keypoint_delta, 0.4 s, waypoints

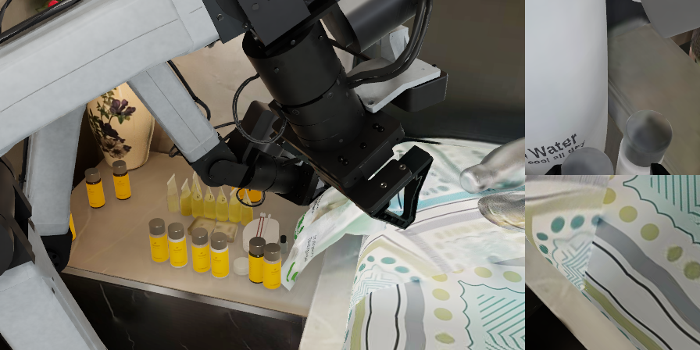R 95 300 461, 44 86 27, 52 0 -85, 98. L 93 551 861, 65 49 58, 69 -5 -72, 35. Camera 615, 0 53 85, 100 0 0

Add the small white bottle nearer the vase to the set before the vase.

R500500500498500504502500496 L497501507501500499494499505
